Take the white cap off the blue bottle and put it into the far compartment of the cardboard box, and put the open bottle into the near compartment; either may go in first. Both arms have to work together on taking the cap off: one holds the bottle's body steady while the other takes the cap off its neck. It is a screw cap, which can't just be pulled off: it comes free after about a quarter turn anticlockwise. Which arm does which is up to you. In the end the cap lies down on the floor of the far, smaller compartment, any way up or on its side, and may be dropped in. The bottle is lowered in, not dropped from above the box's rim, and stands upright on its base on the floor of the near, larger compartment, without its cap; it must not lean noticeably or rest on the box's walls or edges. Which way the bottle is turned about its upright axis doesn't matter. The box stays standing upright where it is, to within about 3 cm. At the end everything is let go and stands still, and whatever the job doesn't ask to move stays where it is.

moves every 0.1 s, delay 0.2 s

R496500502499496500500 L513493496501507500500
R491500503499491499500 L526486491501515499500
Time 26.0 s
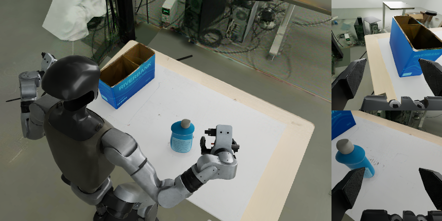C556 R542722373503556583600504495083e502712321 L409726455575529560564494423082e382732388

R491500503499491499500 L526485491502515499500
R491500503499491499500e501489494 L528485490501516498500
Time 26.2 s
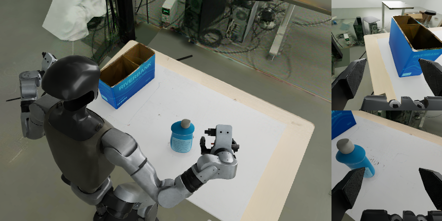C556 R541722374500556583600503498083e502712321 L413724454578529555559495419082e382731389

R489500504499489499500e502486493 L532483489501518498500
R490499505500491500500 L527485490501515498500
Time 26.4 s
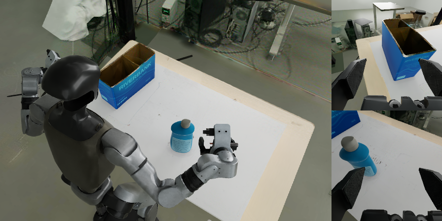C556 R539723374496558582600503503083e502710321 L417722452583528548552495414082e381730392

R490498506501491500500 L528487489501516498500
R489498505500489499500 L532485488501518498500e497491517
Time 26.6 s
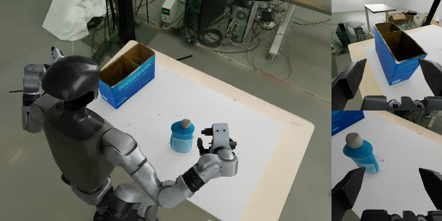C556 R537723374491559581600502510083e503708320 L422719451588527540542495409082e381730395

R491498504500491499500e502488496 L526487490502515499500e496491515
R490499504500490500500e502486496 L527490489500516498500
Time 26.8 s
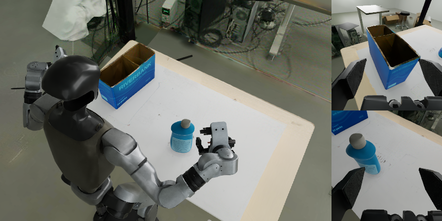C556 R536723375487559580599501515083e503707320 L428716449592525531533497406082e381728398

R489498505501489500500 L532488489501518497500
R492498505502492500500 L525490492501515497500
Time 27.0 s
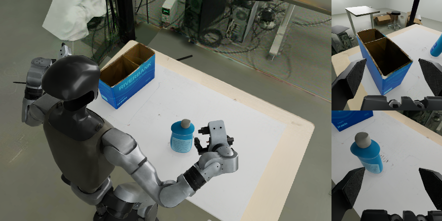C556 R534723375483561578598501520083e503705319 L432715447594525523525496403082e381727401

R491498504501491500500 L526492490500516498500
R489498505500489500500e503487500 L530491489500518498500
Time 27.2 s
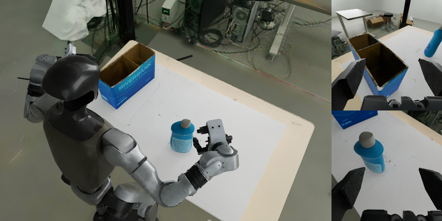C556 R533723376479560577597501526083e504704319 L438713445596523513514497401082e382726404

R487497506500487499500e504484500 L538490486501522497500
R485498506501486500500 L538493485500523497500e514489524
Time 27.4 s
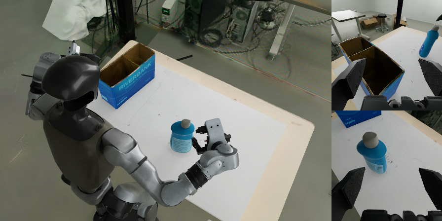C556 R531723377475561575595501532083e504702319 L442711444597522504504497400082e384725408

R491498505503492500500 L525496490500516498500e506490516
R492498503502492500500 L522497491500514498500
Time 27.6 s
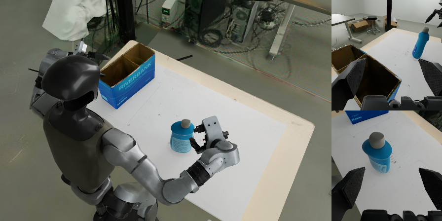C556 R529723378469562572592500539083e505700320 L449710441597520490490498401082e386724412

R492497503501492500500e503488501 L523495492500514497500
R491497503501492500500e503485501 L524494492501514497500
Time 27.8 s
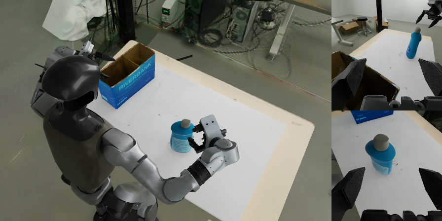C556 R527723378466562571590499543083e506699320 L453711440596520482482497402082e388722415

R494497503501495500500 L515497495501509499500
R496497504503496501500 L512498497501507499500
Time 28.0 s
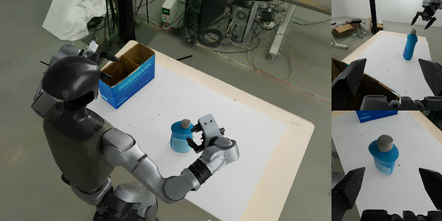C556 R526723378462563567587500549083e506698320 L457709438595518473473497404082e390722417

R497497503502496500500 L512496497501507498500
R497497503502496500500 L513495498501507498500e505491509
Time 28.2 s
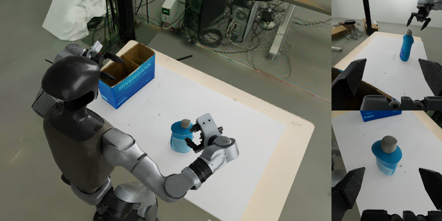C556 R525723379460563567586500551083e506696320 L459710437593518469469497405082e393721418

R497497502501497500500e501489501 L511496498502506499500e502490508
R498496502501497500500e502487501 L509495497501505498500
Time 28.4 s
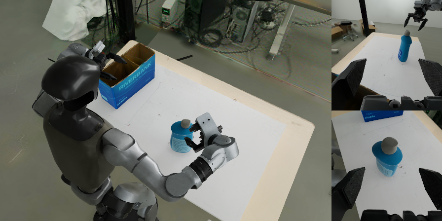C556 R524723379459563566585499553083e507696321 L461710436592518465465497406082e393720419

R498496503502498501500 L510493497501505497500
R499496504503499501500 L509492498501505497500
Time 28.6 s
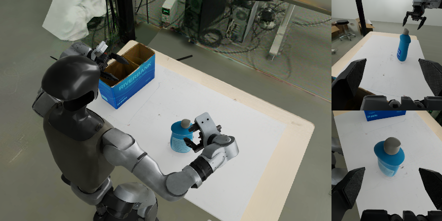C556 R523723379457564564583500556083e507694321 L463711436591519462462497408082e394719420

R499496503503498500500 L509493498501505497500
R500496502 L506494499501503498500
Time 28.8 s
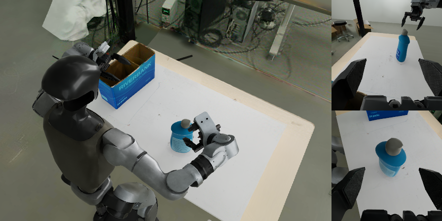C556 R523723379456563564582500557083e507693321 L464710435590518460460497409082e395719421

R501496502e500494501 L503494501e500495504
R501497501e500494500 L502494501e499495503
